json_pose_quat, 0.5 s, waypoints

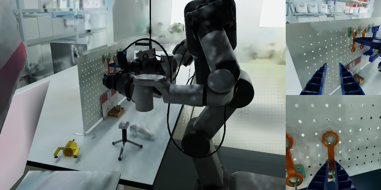R 467 34 294, 98 22 0, -22 98 1, 12. L 393 230 291, 77 -64 0, -64 -77 0, 25. Camera -49 1175 575, 27 -90 -34, -96 -29 0
{"right": {"position": [0.467, 0.034, 0.294], "rotation": [0.701, -0.075, 0.705, 0.080], "gripper": 0.012}, "left": {"position": [0.393, 0.230, 0.291], "rotation": [0.241, 0.665, -0.242, 0.664], "gripper": 0.025}}

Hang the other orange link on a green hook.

{"right": {"position": [0.466, 0.035, 0.290], "rotation": [0.704, -0.079, 0.701, 0.083], "gripper": 0.000}, "left": {"position": [0.393, 0.231, 0.290], "rotation": [0.243, 0.665, -0.241, 0.663], "gripper": 0.026}}
